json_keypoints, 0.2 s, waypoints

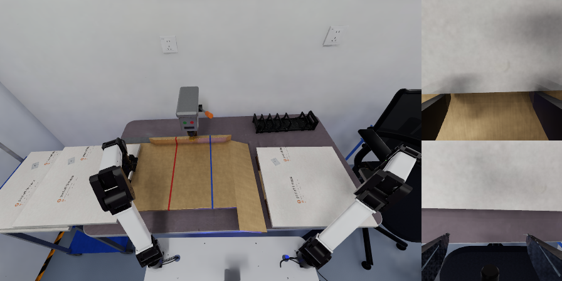R 283 -667 67, -1 1 -100, 100 0 -1, 84. L 338 478 78, -1 8 -100, 100 3 -1, 87. Camera -119 55 863, 67 2 -75, 0 -100 -3
{"right": {"points": [283.1, -667.8, 186.9, 230.6, -666.8, 67.2, 334.4, -666.8, 66.6]}, "left": {"points": [340.2, 468.0, 197.2, 392.0, 479.9, 77.0, 284.8, 476.4, 78.3]}}

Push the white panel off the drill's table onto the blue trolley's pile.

{"right": {"points": [283.6, -670.1, 183.0, 229.5, -667.1, 63.9, 333.7, -666.7, 62.2]}, "left": {"points": [339.5, 508.6, 197.1, 389.4, 535.0, 78.2, 281.8, 529.5, 80.8]}}
